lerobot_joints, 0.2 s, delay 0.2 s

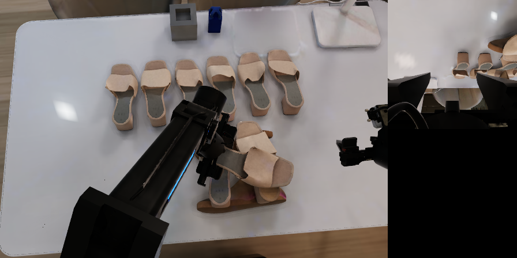R joints -20 95 46 -9 -10 -17, 361 -352 207, 53 0 -85, 1 100 1, 76. L joints -30 137 101 -46 26 -92, 369 -50 156, -14 -41 -90, -88 47 -8, 53. Camera 233 45 804, 32 -4 -95, -11 -99 0
{"right_j1.pos": -20.2, "right_j2.pos": 94.8, "right_j3.pos": 46.4, "right_j4.pos": -9.1, "right_j5.pos": -10.1, "right_j6.pos": -16.9, "right_grip.pos": 90, "left_j1.pos": -30.1, "left_j2.pos": 137.2, "left_j3.pos": 100.6, "left_j4.pos": -45.6, "left_j5.pos": 25.8, "left_j6.pos": -92.3, "left_grip.pos": 63}

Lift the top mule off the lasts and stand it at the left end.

{"right_j1.pos": -20.2, "right_j2.pos": 94.8, "right_j3.pos": 46.4, "right_j4.pos": -9.1, "right_j5.pos": -10.1, "right_j6.pos": -16.9, "right_grip.pos": 91, "left_j1.pos": -30.1, "left_j2.pos": 134.6, "left_j3.pos": 102.5, "left_j4.pos": -50.6, "left_j5.pos": 25.3, "left_j6.pos": -92.3, "left_grip.pos": 15}
